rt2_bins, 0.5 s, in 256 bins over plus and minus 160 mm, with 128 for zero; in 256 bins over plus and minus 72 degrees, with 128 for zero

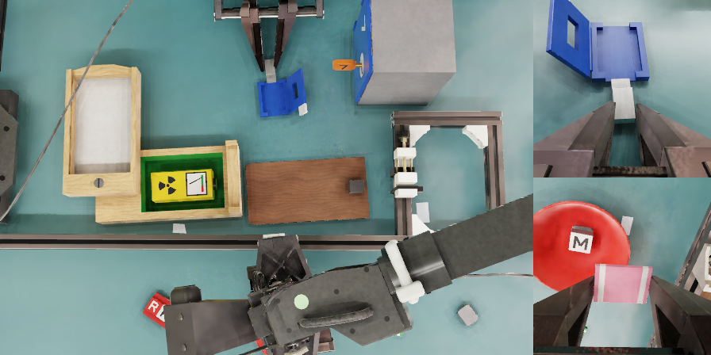R -187 -4 79, 1 -2 -100, 99 15 1, 39. L 151 22 13, -85 -3 -53, -3 100 -1, 13. Camera -162 14 804, 18 1 -98, 1 -100 -1

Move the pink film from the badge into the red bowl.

0 114 128 120 128 128 128 255 128 128 128 128 128 128 255
